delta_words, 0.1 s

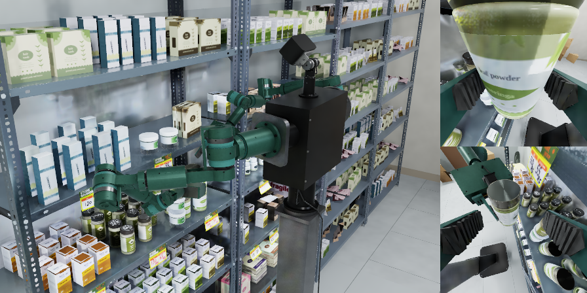R -63 683 1739, -58 64 -50, -65 0 76, 80. L -110 771 1671, 23 25 94, 97 -1 -24, 67. Camera 1041, 0 34 94, 100 0 0

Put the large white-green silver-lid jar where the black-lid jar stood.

R right 7 up 8 near 3 ccw 5 tipright 1 close 1 L right 7 up 7 away 7 cw 2 close 14
